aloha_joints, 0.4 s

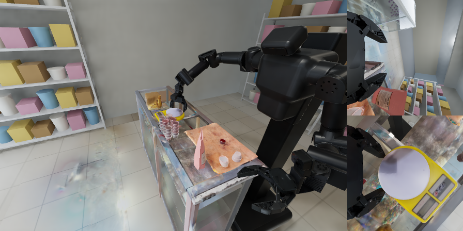R joints 104 -107 -81 -86 -37 44 43, 407 -504 -10, 5 5 -100, 73 -69 0, 103. L joints 14 7 27 -127 6 33 -39, 478 330 144, 92 -27 -27, -28 -96 1, 103. Camera 783 530 618, -26 -82 -51, -95 31 0
[0.251, 0.117, 0.467, -2.212, 0.105, 0.576, -0.674, 1.00, 1.809, -1.869, -1.413, -1.497, -0.647, 0.769, 0.750, 1.00]

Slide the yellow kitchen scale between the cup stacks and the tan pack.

[0.251, 0.117, 0.467, -2.212, 0.105, 0.576, -0.674, 1.00, 1.825, -1.901, -1.462, -1.466, -0.760, 0.797, 0.677, 1.00]
